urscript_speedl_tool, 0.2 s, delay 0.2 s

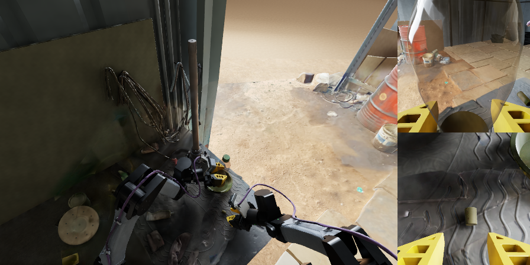R 146 829 327, -69 64 35, 47 2 88, 33. L 117 748 475, 99 1 14, 14 -3 -99, 40. Camera 867, 1 73 69, 100 -2 0

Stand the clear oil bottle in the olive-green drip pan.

speedl(in_tool([0.000, 0.000, 0.000, 0.00, 0.00, 0.00]), a=5) # right
rq_move(166) # right
speedl(in_tool([-0.033, 0.001, -0.001, -0.01, 0.02, 0.04]), a=5) # left
rq_move(201) # left
